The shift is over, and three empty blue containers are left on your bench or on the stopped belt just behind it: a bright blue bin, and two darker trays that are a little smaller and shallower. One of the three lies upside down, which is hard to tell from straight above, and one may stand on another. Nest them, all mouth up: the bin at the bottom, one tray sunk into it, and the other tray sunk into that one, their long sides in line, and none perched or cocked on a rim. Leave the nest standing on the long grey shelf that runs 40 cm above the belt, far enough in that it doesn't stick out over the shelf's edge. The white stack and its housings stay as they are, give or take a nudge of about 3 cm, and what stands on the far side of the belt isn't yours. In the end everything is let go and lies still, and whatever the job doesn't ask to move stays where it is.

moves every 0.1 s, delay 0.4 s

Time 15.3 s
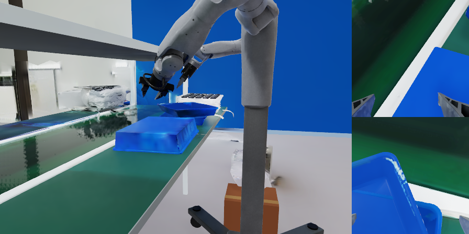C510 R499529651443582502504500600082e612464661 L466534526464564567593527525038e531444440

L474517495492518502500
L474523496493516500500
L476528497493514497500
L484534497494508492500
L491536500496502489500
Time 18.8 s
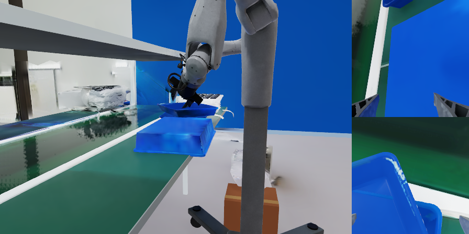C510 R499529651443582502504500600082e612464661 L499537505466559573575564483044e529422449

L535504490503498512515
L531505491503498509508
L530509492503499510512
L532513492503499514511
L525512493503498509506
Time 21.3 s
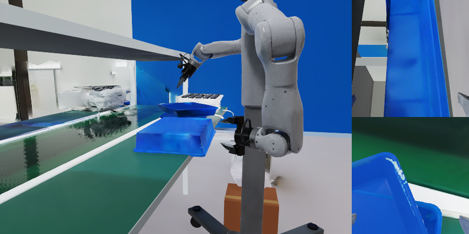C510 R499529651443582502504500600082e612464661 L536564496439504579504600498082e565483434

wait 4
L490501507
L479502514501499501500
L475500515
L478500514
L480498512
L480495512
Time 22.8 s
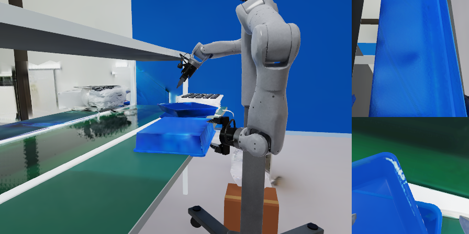C510 R499529651443582502504500600082e612464661 L523562505438502579503600500082e562483435

L492462502
L489462503500500501494
L488463503500501501494
L485465504500501501487
L482466505500501502490
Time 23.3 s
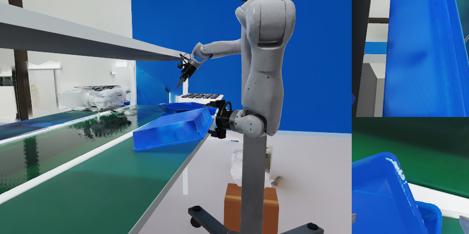C510 R499529651443582502504500600082e612464661 L519545505438502578503600500083e555469431

L478468507500501502477
L475471508500501501481
L475476508501501501474
L476481507500501501482
L483487505500500501475
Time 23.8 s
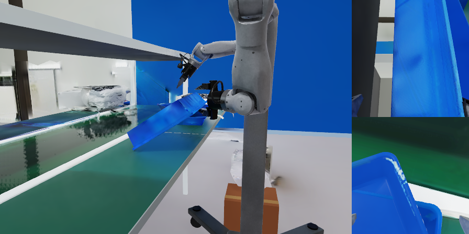C510 R499529651443582502504500600082e612464661 L510528507438501578501600499062e544454432

L490492504500500500482
L494496503500500500490
L494496503
L494496502
L493496502
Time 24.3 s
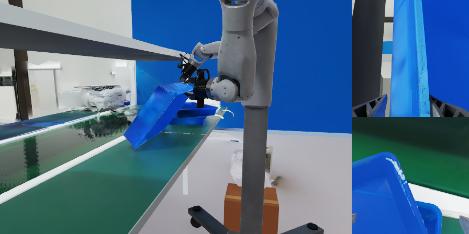C510 R499529651443582502504500600082e612464661 L500520510438500578500600500023e538446435

L494497502
L497499501500501500479
L499500501500501499479
L500500500500500500485
L501500500500500500485
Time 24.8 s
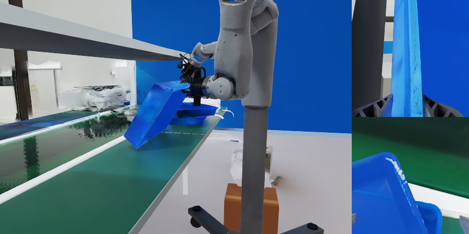C510 R499529651443582502504500600082e612464661 L497519511438500578499600500021e537444435

L501500500500500500485
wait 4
L501487500
L500474500
L498468502499500498487
L497468502498500496490
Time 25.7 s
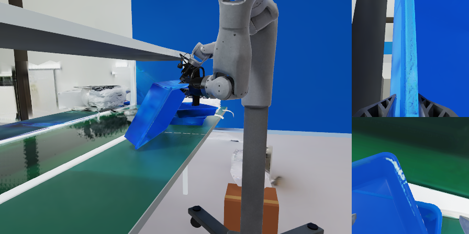C510 R499529651443582502504500600082e612464661 L497518511438499579500600500016e536441437

L490478504498501491492e503457517
L482490505497501486492e509461515
L477495504496499485492
L478499506496500484492
L479500507497500484492
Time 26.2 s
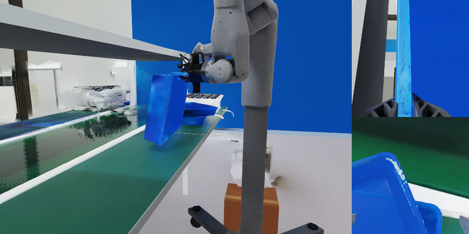C510 R499529651443582502504500600082e612464661 L496507511438508578510599498009e533426444

L479501506496500484492
L481502506496500484492
L481502505496500484492
L483502504497500484492
L484503503496501484492
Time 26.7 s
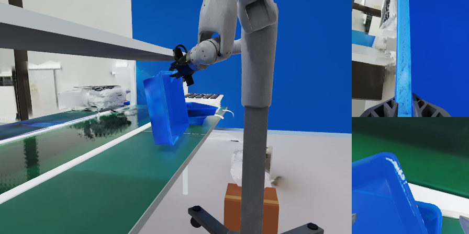C510 R499529651443582502504500600082e612464661 L485509513443534575543590492009e534410454

L485505502496500483492
L485506502496500483492
L488508502496500482492
L488509501496500483492
L490512501496501483492e486506513
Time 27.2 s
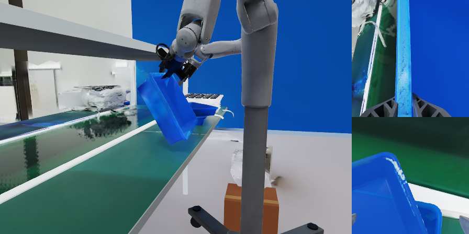C510 R499529651443582502504500600082e612464661 L478512514457556571570570488009e531402467

L491514501496501482492e487510502
R501503502498498499493e498495501 L490513503499499482492
R501505504495495497493e497496501 L491516503498500483492
R500504510494495497484 L493521501497501482492e481523492
R499505510493494497487 L493523501497500482492e481528485
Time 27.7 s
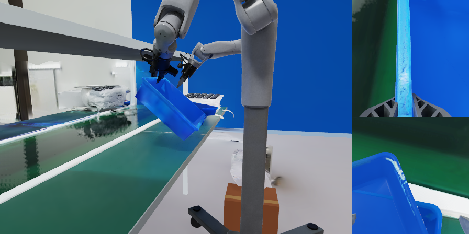C510 R499529651443582502504500600082e612464661 L474519514479573565590540485009e523403479

R501509509492493495482 L490526504500499483492
R501509510492493495487 L490532504499500483492
R499505506495496497493 L494522502499499490492
R499504505495497497500 L493522503500500493492
R500506504493494497500 L491528504500500490492
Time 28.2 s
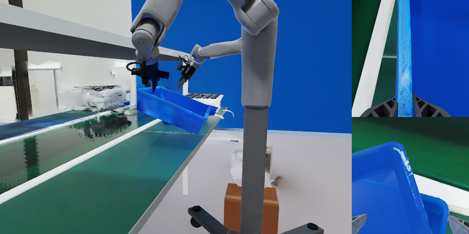C510 R500532653449585485492513599059e610465661 L471530514504579561599507484009e513414479

R499506506494495497500 L492529503499500491492
R499505506494495497500 L491528503499500494492
R499506506493495497500e482500500 L489527504500500496492
R498505506494496497500e483499500 L491523505
R498503507495495497500 L494519504500500498492
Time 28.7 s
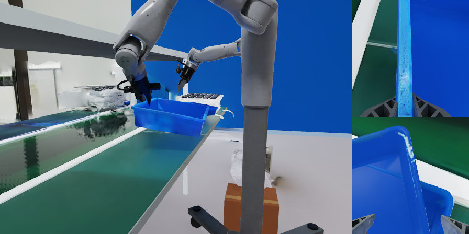C510 R501536656457585471484525596053e604468661 L467543515519578559598488485009e504431480

R497503505495495498500 L495515504500500497492
R498504505496496498500 L495512504
R498503503496497499500 L495510504
R497501502 L498504503
R499502502498498499500 L499503503500501499492
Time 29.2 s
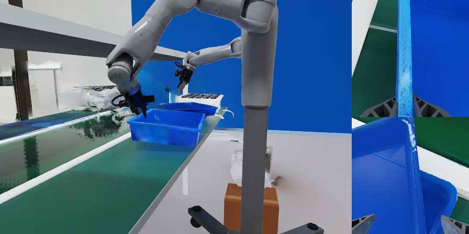C510 R502539659466584457476537590053e596469661 L463555516522578559597483486009e500445483

R500502502497497498500 L498504503
R499503503497497498500 L498504503501500499492
R498502502498497499500 L498504503
R498503502498498499500 L498505503
R499502502497498499500 L497505503
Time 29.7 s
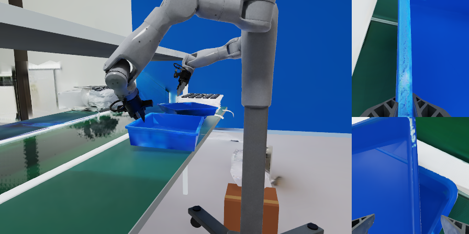C510 R502540660470582451473542586053e590470660 L462558516524578558597482485009e499451484

R499502502498498499500e488496498 L498503503500500499492
Re493495499 L499501503
L499499503
L499499503
L499499503
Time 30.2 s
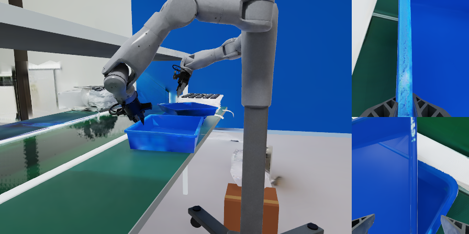C510 R502542661474580445470547583053e585471659 L461561516524578558597480485009e499454485

L499498503
L499498503
L499499502
L499499502
hold
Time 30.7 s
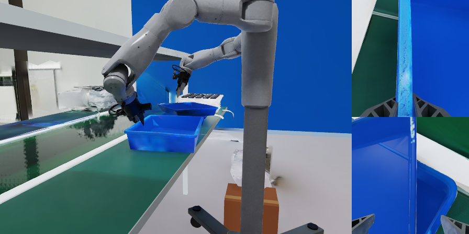C510 R502542661474580446470547583053e583470659 L461561517525578558597480485009e499455485

hold
R499503496504500501500 L499500500501500500532
R497507493509499502500 L499501500501500500532
R498511488513498502500 L502502496499501499528
R498514486515498502500 L502501497499501499510
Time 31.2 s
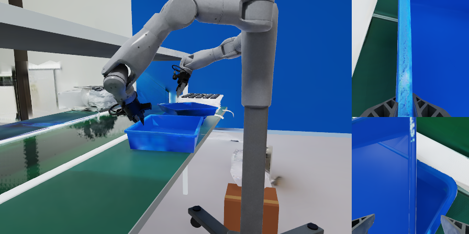C510 R502542661474580446470547583053e584470659 L461561517525577558597480485009e499455485

R499515485512498502494 L500492499501500503500
R499516487509498501494 L500483499502500507500
R499516490505499500490 L499475499503499509500
R498514491501499500493 L500475499503499508500
R498511494 L501481498502499505500
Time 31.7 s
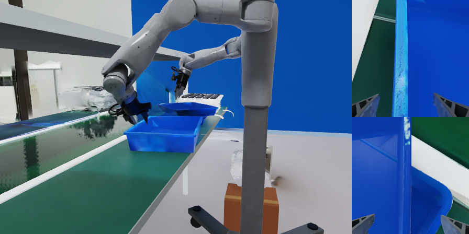C510 R499547657471589465467525591050e589470660 L461560518524577559597482485043e499452486

R498509496500500500493 L500485498502499504500
R499508497500500500493 L500487498502499505500e506485491
R500507497 L500488498501499504500e506486491
R500505499e496496500 L499489500502499503500
R500504499e496496501 L499491500
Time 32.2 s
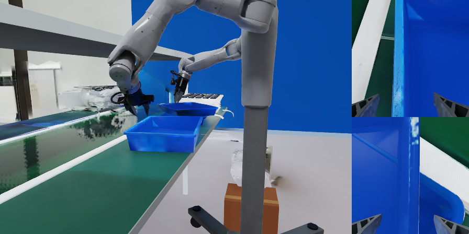C510 R497554654471591469466521592039e589472660 L461550518514577562599495484043e500440484

R499502501 L500494497501499502500
R498502500 L499494497
R499503499 L500494497500499502500
R500504499 L500494498
R500503499 L501496498501499501500e504496492
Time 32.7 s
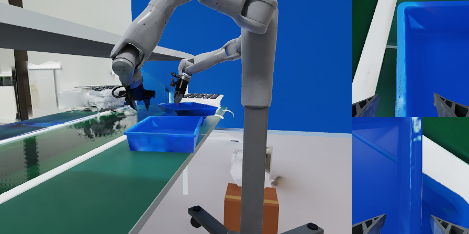C510 R497556653471590468466521592035e588472659 L460545518509576564599502484043e502434481

R501502499500500499465 L500498498e503499493
R501501499500500500465
R501501500500500500480
R501501501501500500491
R501501501501500500491
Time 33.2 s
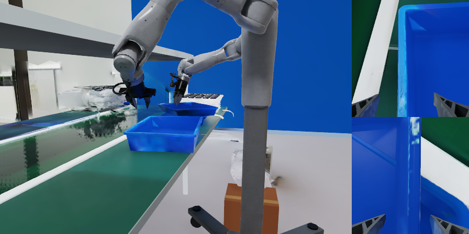C510 R496557652471590468466521592020e587472659 L461543517507576564599504484043e503432480

R501501501501500500491
hold
hold
hold
hold
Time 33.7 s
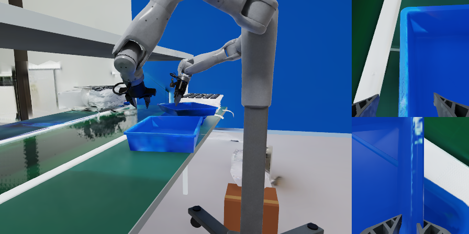C510 R496557652471590468466521592009e587472659 L460543517507576565599504485043e504432479

R502494498496501498491 L503499495500496498500
R503488494492501496491 L505498489500492496500
R502479488488502496492 L509498480501488495500
R501474483486502496493 L511497475502485494500
R500475477487502497495 L512497473501483493500
R498477471489503498495 L512496473501482492500
R497482464492503499495 L510496476502484493500
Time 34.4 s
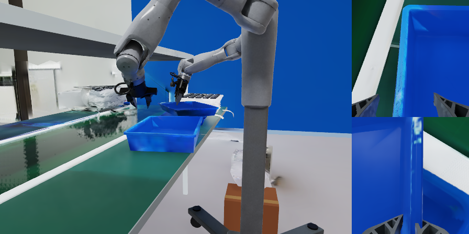C510 R498553650475589461469531590006e587472659 L462542514504575566600500495043e506430476

R498488462495504500495 L510497478502486494500
R499492465496503500495e506496502 L508498483501489495500
R500494465497502500495e504495502 L508497483501490495505
R498493464499503501495 L508497482501488495505e514496483
R498492460497503501495 L509498482501488495500e514496484
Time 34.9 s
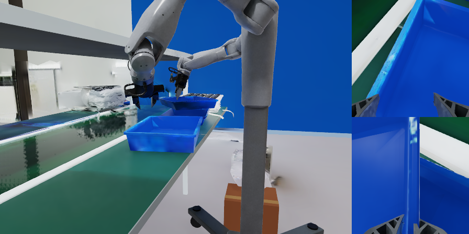C510 R498545637475583451477544587005e588471660 L467541501494574567596487524043e512426466

R499494460497502500495 L508497483502488496500
R499495459498503500495 L508497482501488495500
R498494458497503501495e496498500 L509498482501489495500
R498495457497503501495e493496500 L508498483502489495500
R497494460499503501495 L509498482501488495500
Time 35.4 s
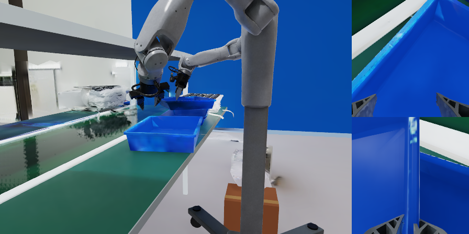C510 R497545621472583452483545588005e590472660 L471540492486574566588478542048e517424459

R496492459498503501495 L509498483501489495500
R498494458497503501495 L509498482501489495500
R498495457497504501495 L509498482501488495500
R499496457497503501495 L509498483501488495500
R499496457497503501495 L509498483502489495500
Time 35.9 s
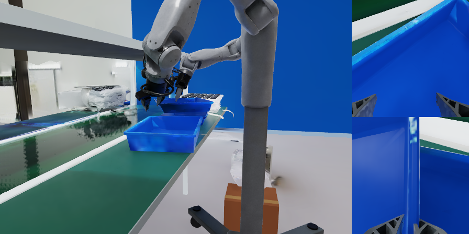C510 R496544603469583455491545589005e588473659 L475538483480575563575470559048e522421456

R499496456498504500495e482507492 L509498482502489495500
R499496457497504500495e480507491 L509498482501489495500
R498495457497503501495 L509498483501488495500
R498496457498504501495 L509498482501488494500
R499496456498504500495 L509498483501489494500
